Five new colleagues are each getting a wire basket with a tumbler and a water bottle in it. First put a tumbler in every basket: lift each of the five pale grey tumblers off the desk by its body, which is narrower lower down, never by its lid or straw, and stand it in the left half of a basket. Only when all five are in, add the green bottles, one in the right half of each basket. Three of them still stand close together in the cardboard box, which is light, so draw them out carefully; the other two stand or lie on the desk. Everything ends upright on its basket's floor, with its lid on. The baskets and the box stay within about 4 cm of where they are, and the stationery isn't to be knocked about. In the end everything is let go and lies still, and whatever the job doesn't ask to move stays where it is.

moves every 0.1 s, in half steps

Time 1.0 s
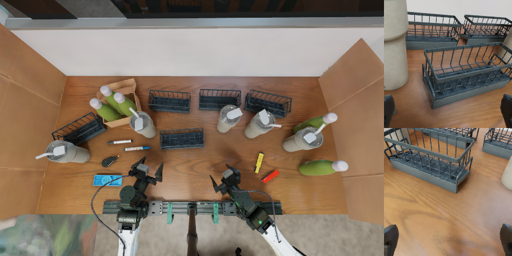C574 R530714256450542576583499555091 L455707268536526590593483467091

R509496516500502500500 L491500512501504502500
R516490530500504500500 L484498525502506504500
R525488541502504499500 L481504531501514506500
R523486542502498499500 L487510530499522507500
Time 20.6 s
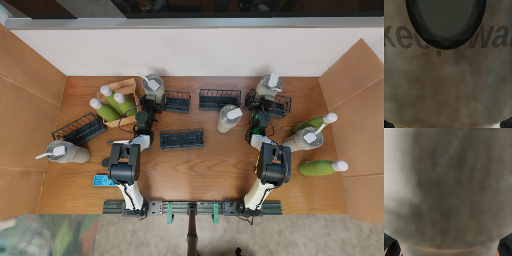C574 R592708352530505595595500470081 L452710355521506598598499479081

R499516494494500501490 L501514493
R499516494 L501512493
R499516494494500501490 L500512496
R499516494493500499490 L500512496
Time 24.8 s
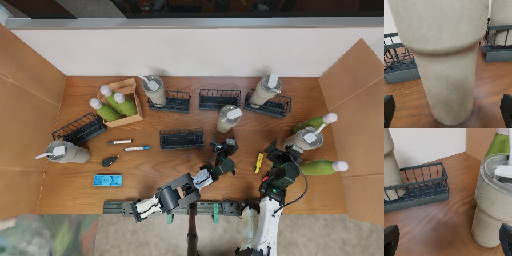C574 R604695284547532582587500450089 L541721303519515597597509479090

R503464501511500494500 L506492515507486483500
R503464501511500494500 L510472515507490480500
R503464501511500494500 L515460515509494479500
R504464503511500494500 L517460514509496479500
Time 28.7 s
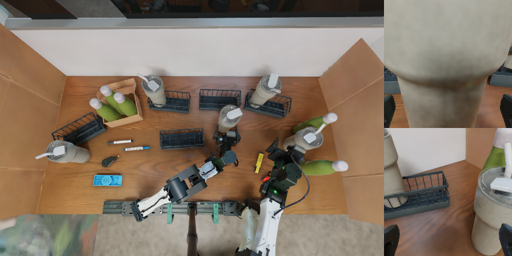C574 R604690284547527584587500451089 L545721314514505599599496486090

L499506532501504506500
L497502529501504506500
L498506526500502509500
L498504526499502507500
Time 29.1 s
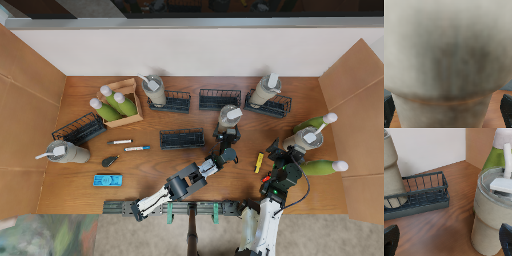C574 R604690284547527584587500451089 L545721317514504599599496486090

L499504528501502506500
L497506524499502507500
L496506518499504507500
L497504511499504507500
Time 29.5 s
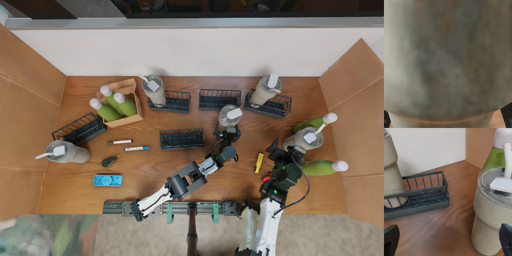C574 R604690284547527584587500451089 L545721319514504599599496486090

L497504511499504507500
L497504511499504507500
L497504511499502507500
L497504511499502507500
L497504511499502507500
L497504511499502507500
L497504511499502507500
L496506509499502507500
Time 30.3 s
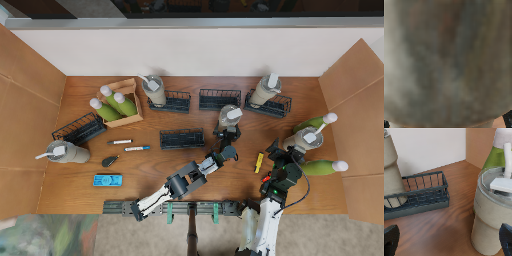C574 R604690284547527584587500451089 L545721320514504599599498486090

L497506506
L498504501
L500504500
hold
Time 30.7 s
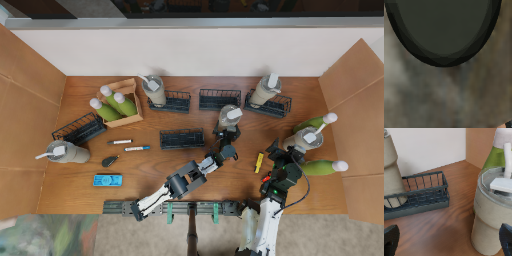C574 R604690284547527584587500451089 L545721321515504599599499485090

hold
L498502501500500500460
L498502501500500500460
L500502500500502500460
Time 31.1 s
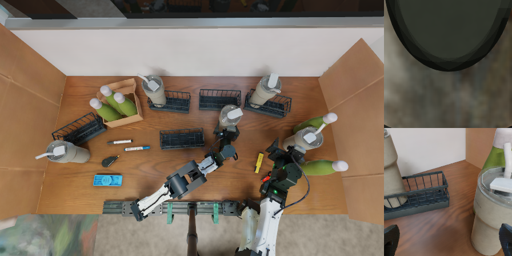C574 R604690284547527584587500451089 L545721321514504599599499486081

L500502500500502500460
L499502498498502501460
L503476501503502496490
L504448503504502491490
L506422503507502487490
L506396503509502484490
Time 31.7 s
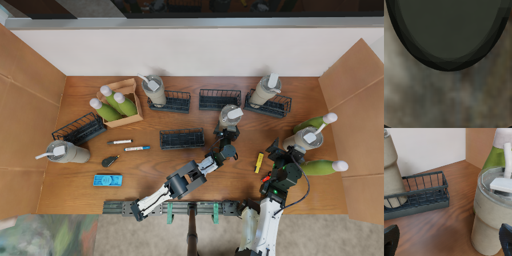C574 R604690284547527584587500451089 L545721321515505599599500485081

L504370503512502480490
L501346502515500478490
L488318502516498475490
L475288504517496473490
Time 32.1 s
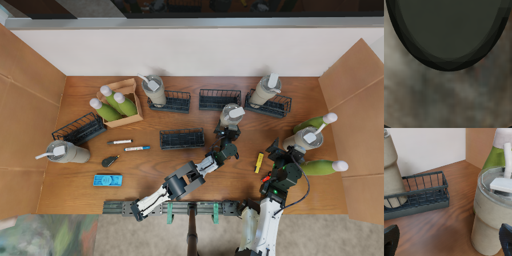C574 R604690284547527584587500451089 L546717321516507598599503484081

L454270507519496472490
L434272509519494472490
L418292508515494478490
L413312507513494482490
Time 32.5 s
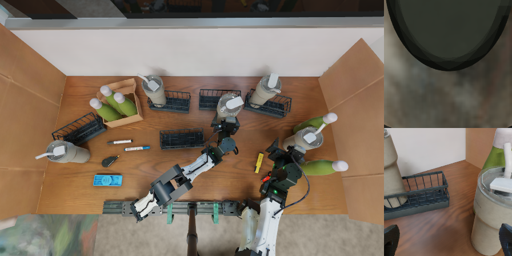C574 R604690284547527584587500451089 L538695324513505599599500487081

L408328498512494484490
L407332489512496484490
L400344475512496484490
L394352464514496483490
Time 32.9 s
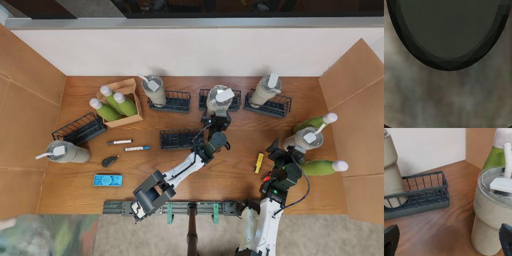C574 R604690284547527584587500451089 L524683325510507599599502490081

L386374450514494483490
L383392443513494486490
L381416437511494487490
L384430433511494487490
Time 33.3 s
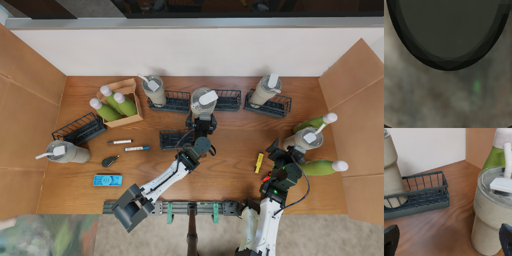C574 R604690284547527584587500451089 L507677318507508599600502493080

L385440431510492485490
L387448430510492485490
L388452429512492480490
L388458429511492478490
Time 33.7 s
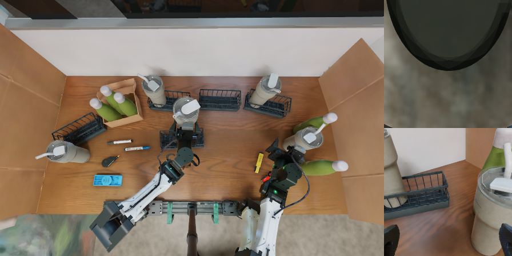C574 R604690284547527584587500451089 L490678308504509600600503496080

L393464433510492476490
L398470437512492475490
L411476446512492473490
L424486453511494474490
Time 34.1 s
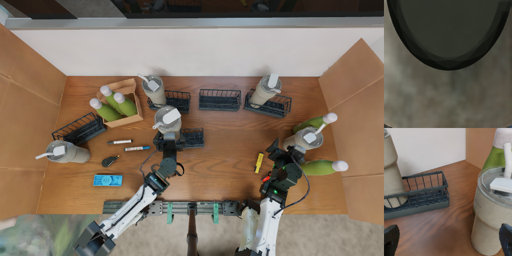C574 R604690284547527584587500451089 L475680300499510600600498501080

L445496466508494477490
L462502475507496480490
L482506487504498486490
L490506494503498489490
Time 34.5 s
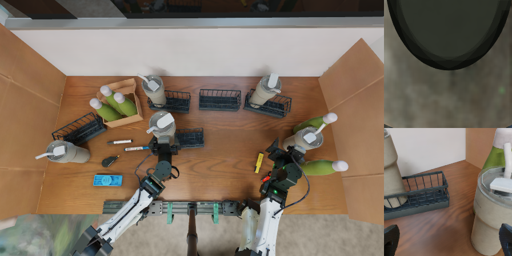C574 R604690284547527584587500451089 L470686297498513599600497502080

L496506500502498492490
L497518504499496494490
L498522505498496496490
L497520504498496496490
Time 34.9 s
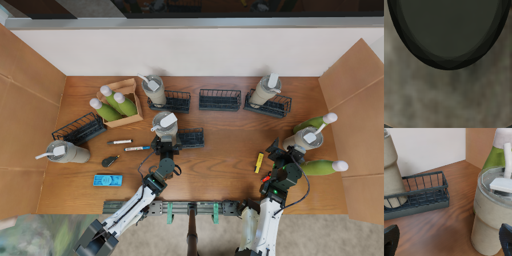C574 R604690284547527584587500451089 L471693299498519598600501502080

L496514502498496496490
L495512503500496496490
L494502501503496494490
L491494500505494493490
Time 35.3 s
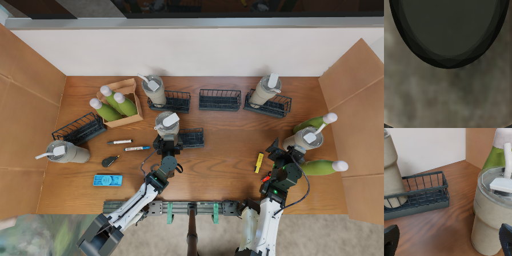C574 R604690284547527584587500451089 L472697299498523597600503502081

L492492498505496493490
L492492498505496493490
L491492496503496494490
L491490496503496494490
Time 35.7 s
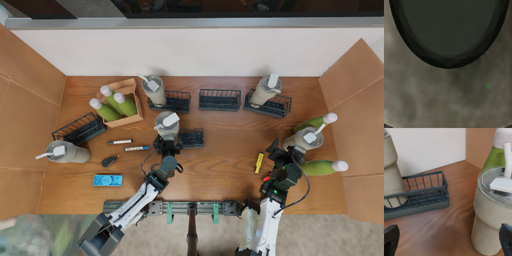C574 R604690284547527584587500451089 L472698300497523597600503502080

L491490496503496494490
L491490496503496494490
L493490495504496495490
L491490496504496495490
L493490495504496495490
L493490495504496495490
L493490495504496495490
L493490495504496495490
L493490495504496495490
L493492495504496495490
L494490497504496495490
L494492497
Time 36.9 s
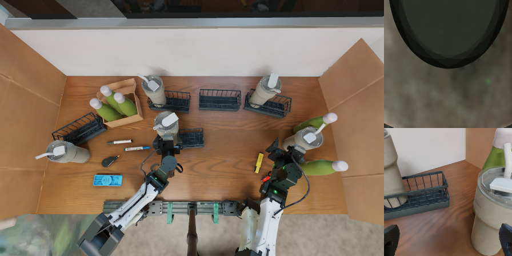C574 R604690284547527584587500451089 L471698300496523597600502503080

L495492496
L495492496
L496492497
L496492497
L496492497
L496492497
L498492496
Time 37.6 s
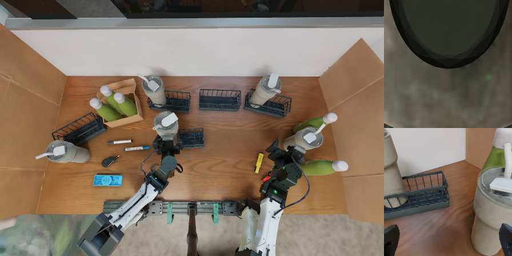C574 R604690284547527584587500451089 L471698300496522597600501504080

L498492496
L496492497
L496492497
L498496505
L500500513505500502490
L500504516507500501490
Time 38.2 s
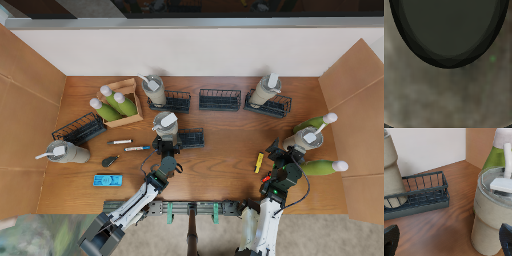C574 R604690284547527584587500451089 L471697300496520598600499504080

L500510516508500502490
L499522503510500506490
L501530493512502509490
L500542484508500511490
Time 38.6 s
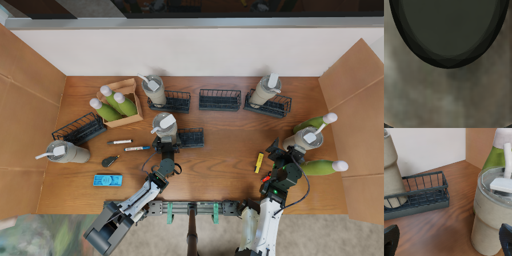C574 R604690284547527584587500451089 L470700300496511599600496505080

L500546484507500512490
L504538486504502511490
L504532491502502512490
L505526493501502511490
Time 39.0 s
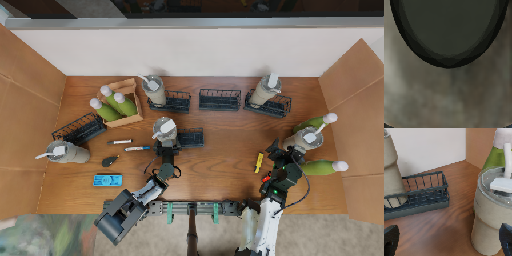C574 R604690284547527584587500451089 L469705298495508600600499505080

L508522493502502508490
L508522493502502508490
L507516496499502507490
L507518496498502508490
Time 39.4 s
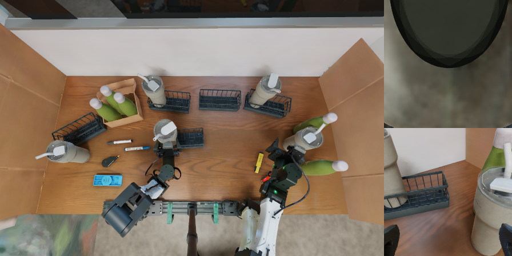C574 R604690284547527584587500451089 L469708297494506600600500506080

L507516496499504507490
L507522496499504507490
L507518496499504507490
L510512497498504505490
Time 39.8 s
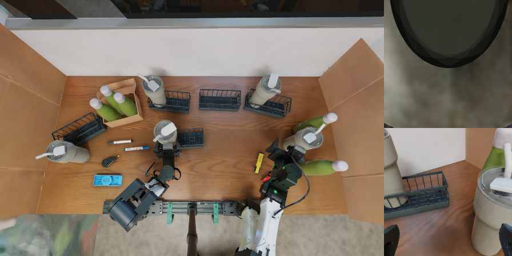C574 R604690284547527584587500451089 L469710297494505600600501506080

L510508497498504505490
L511508499498504505490
L509508500498504505490
L511508499498504505490
L511508499498504505490
L509508500498504505490
L509508500498504505490
L511508499498504505490
L509506500498504505490
L509508500498504505490
L511506499498504505490
L511508499498504505490
L509506500498504505490
L509506500498504505490
L509506500498504505490
L509506500498504505490
L509506500498504505490
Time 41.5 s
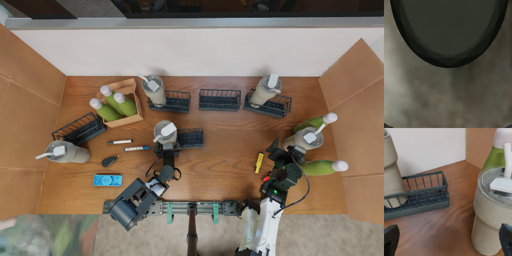C574 R604690284547527584587500451089 L469710297494505600600501506080

L509506500498504505490
L509506500497504504490
L507506501
L506506499
L506506499
L506506499
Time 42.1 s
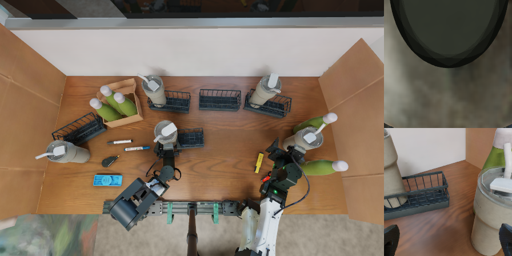C574 R604690284547527584587500451089 L469709297494505600600502506080

L506506499497502504514
L506506499497504504511
L504506500499504503509
L503506501
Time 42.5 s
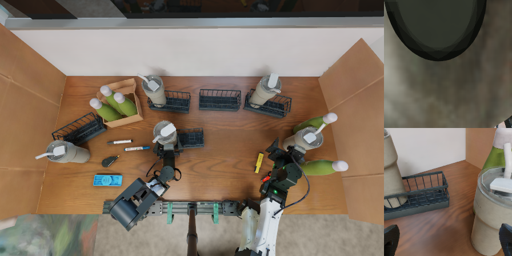C574 R604690284547527584587500451089 L470709297494504600600502505090

L501510502
L501514502
R505510502501508497500 L501514481489502504500
R511518503501514497500 L500516462482502505500
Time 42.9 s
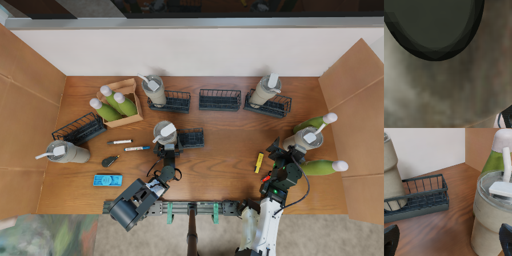C574 R605689285548524584587500450089 L470711295495508600600506505090

R520540503499526498500 L501498447486500499500
R524566498497534499500 L497484445491498491500
R532586492496544502500 L493482449492496489500
R538594486495552503500 L486482453492494489500
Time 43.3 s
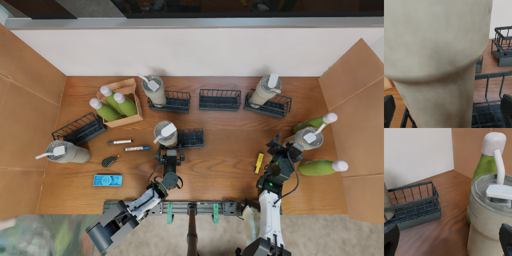C574 R608693288560518578579499439089 L473709287498516599600510500090

R540596481495556503500 L470484453497486490500
R541594475496560500500 L456486453502480492500
R539592467496560500500 L428498455503470496500
R535588465496560500500 L405510456500466500500
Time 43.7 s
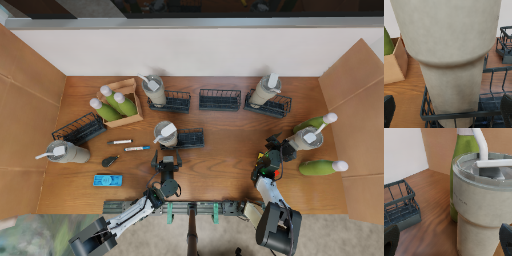C574 R614704290578516561562499421089 L467707279492517598599510507090

R530578463495554498500 L391514471500462500500
R527566467498550496500 L390514487499462498500
R525544475502544495500 L385518510495464498500
R523534483503538496500 L385518524492466498500
